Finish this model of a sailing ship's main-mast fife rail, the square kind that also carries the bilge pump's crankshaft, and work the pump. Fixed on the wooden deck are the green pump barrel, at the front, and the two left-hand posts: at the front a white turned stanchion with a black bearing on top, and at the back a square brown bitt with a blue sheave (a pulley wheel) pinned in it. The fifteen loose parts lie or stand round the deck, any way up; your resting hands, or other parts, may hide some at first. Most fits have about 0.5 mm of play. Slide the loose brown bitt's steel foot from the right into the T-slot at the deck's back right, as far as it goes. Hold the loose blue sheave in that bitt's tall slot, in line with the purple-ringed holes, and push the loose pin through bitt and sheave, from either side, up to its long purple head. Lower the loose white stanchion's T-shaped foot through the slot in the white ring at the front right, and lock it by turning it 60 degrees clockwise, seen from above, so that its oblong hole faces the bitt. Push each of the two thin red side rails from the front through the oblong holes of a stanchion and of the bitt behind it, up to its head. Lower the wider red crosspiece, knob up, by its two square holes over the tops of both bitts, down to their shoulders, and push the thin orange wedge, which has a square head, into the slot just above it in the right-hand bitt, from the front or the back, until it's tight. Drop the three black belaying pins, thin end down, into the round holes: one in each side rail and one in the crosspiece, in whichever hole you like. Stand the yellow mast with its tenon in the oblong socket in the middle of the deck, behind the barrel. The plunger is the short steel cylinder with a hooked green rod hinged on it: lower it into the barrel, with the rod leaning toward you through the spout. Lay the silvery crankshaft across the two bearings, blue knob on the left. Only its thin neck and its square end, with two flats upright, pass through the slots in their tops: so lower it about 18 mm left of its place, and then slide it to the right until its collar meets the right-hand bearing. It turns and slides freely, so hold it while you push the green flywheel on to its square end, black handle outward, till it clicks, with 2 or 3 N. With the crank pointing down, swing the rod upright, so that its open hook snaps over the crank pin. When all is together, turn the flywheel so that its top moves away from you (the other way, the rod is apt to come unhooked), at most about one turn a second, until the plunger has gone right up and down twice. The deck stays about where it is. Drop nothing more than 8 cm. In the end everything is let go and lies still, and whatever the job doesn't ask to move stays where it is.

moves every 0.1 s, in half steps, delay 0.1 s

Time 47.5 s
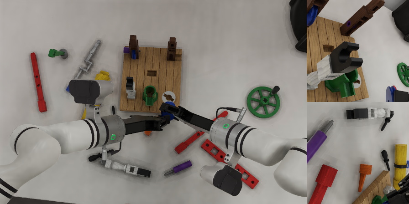C574 R505735307437564544438424520043e596658242 L503736303571564529570435471007e414679236

R502500500500500500510
hold
hold
hold
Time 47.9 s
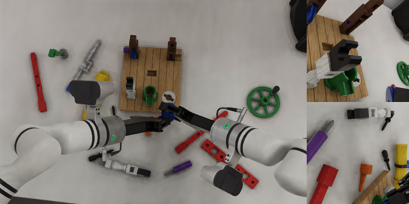C574 R505735307437564544438424520054e596657242 L504736302571564529570435471007e414679236

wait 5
R511486493
R522474483
R540466476
R549462470
R542482459490512505500 Le487492511
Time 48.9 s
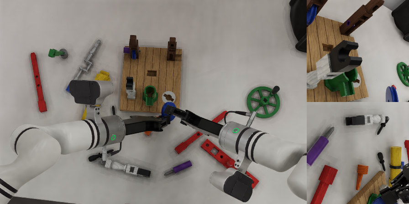C574 R509729303436563543438424520054e601654238 L504736303571564529570435471007e413679236

R528504447479524512500 Le485492514
R522520429468534522500
R522520427465540528500
R528524447461542528500 L521504506495500511494
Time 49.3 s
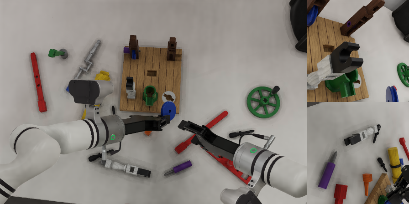C574 R515729292437563545453423542054e605655224 L503736303571564529570435472007e413678238

R529520469461544530500 L536506514490500523494
R536520494463544530500e503496473 L553500526494502533494
R539524506461544530500 L556502534496498541494
R539520524461546530500 L551502543507492547494e605470597
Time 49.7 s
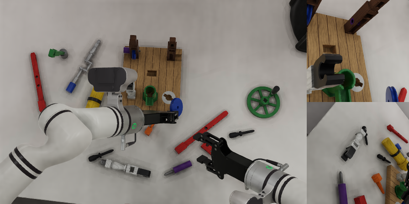C574 R521733286437562547488433573054e606656214 L509739307556579526583448479007e424678249

R540516534463544530500 L541502548518486550494e616458582
R539516546463544532500e483526490 L523502562530484551494
R531522545460546537500 L513500565536482548494
R532520567462544534500 L493500563542486536494
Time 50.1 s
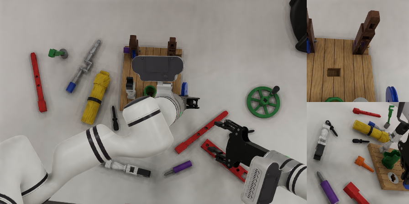C574 R531738294440562550527456586054e605658215 L513742317520589541598483489007e446671263

R534516587464542534500 L478492571549492523494
R529510603469536530500 L462502560541494510494
R524510606473530527500 L467502550536502502494
R512504589482522522500e457520569 L476518537520502500494e494484519
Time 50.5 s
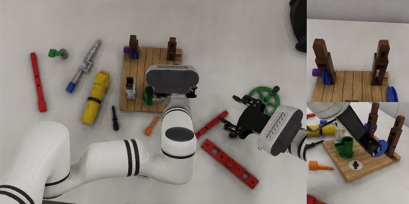C574 R540742313442562552559487580054e600662225 L508743329504575566600499494007e455666267

R503502564486516518500 L490524535508502501494
R493504525491506509500 L504510522
R491496509 L508502503
R494500499 L506498503
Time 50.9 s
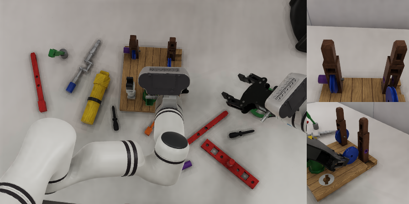C574 R542742324442561553567499574054e594664235 L505746333504571571600501494007e455664268

L505498506
L503498506
R496498498 L502498504
L500498504
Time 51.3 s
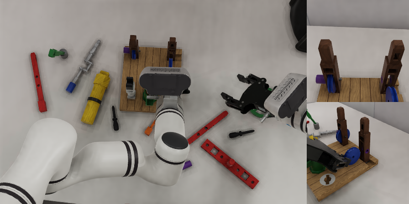C574 R542743324441561553567499575054e594664235 L506746333504571571600500494007e455664268

hold
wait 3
L500498500
L500496500498502500494
hold
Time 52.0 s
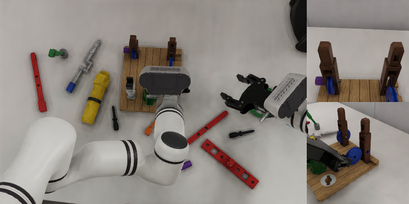C574 R542742324441561553567500575054e594664235 L506746334505570571600500493008e455664269

L496498502e501488510
Le503490508
hold
L500500502
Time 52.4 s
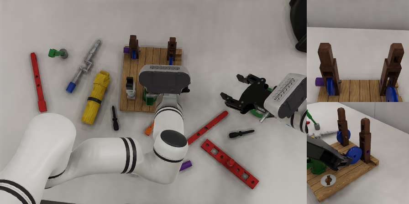C574 R542742324441561553567500575054e594664235 L506745334505571570600500492008e455663270

L498502504
L499502508
L501500510e514474517
L501500510e516470520
